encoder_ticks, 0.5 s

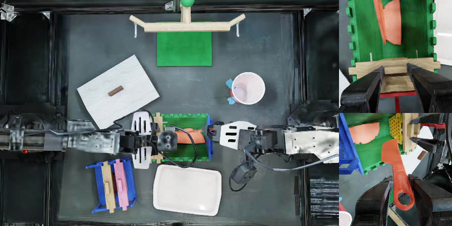R joints 4 -21 36 -13 35 -73, 7 -88 205, 9 64 -76, 4 76 65, 21. L joints -3 -1 26 2 38 -5, -18 54 111, 0 -43 -90, -100 0 0, 33. Camera 5 0 900, 7 2 -100, -1 -100 -2
2089,1811,2452,1896,2446,1216,21,2012,2041,2341,2070,2475,1989,33

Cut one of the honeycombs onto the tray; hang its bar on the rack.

1870,1817,2533,2414,2363,770,0,2012,2041,2341,2070,2475,1989,0
